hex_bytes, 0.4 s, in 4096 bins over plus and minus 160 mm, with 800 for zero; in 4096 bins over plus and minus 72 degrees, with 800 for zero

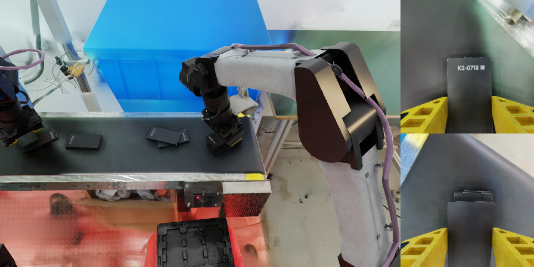R 82 530 425, 25 96 13, 58 -4 -81, 44. L -478 556 432, -32 92 23, 68 6 74, 43. Camera 577, 2 78 62, 100 -3 0

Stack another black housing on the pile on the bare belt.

7FB7FE808805806801A6A800800800800800800A38
